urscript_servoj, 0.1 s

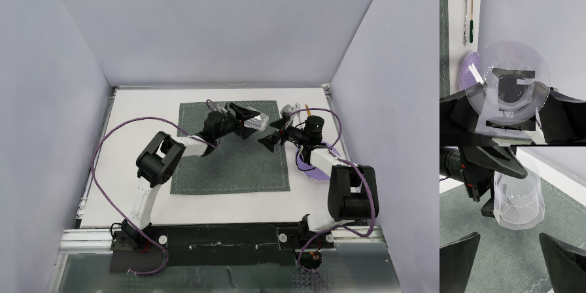R joints -1 88 42 25 -55 -15, 381 -180 158, 54 81 -20, 82 -57 -7, 91. L joints -38 128 78 46 21 -100, 421 -136 170, 51 -86 -6, 19 5 98, 76. Camera -161 15 957, 51 -1 -86, -1 -100 0
servoj([-0.0234, 1.5328, 0.7325, 0.4399, -0.9658, -0.2579]) # right
rq_move(3) # right
servoj([-0.6596, 2.2340, 1.3558, 0.8052, 0.3698, -1.7382]) # left
rq_move(44) # left

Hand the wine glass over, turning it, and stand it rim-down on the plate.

servoj([0.0179, 1.5683, 0.7966, 0.5145, -0.8918, -0.2229]) # right
rq_move(0) # right
rq_move(64) # left
